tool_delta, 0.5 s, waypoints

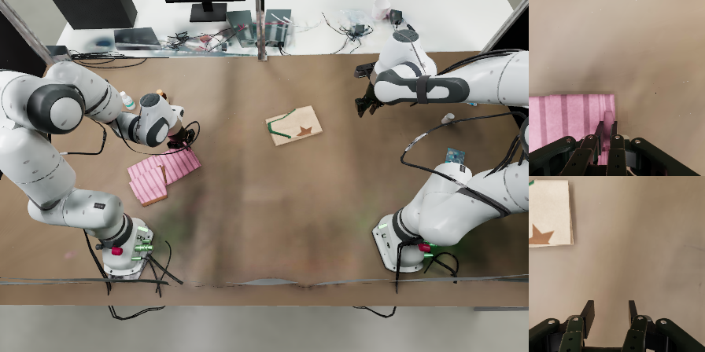R 387 889 700, 0 100 1, 96 0 27, 44. L -372 1078 668, 10 99 8, 84 -12 52, 12. Camera 1099, -2 90 43, 100 2 0

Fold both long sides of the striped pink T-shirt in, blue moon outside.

R499500500500500500499 L500501496501499502488
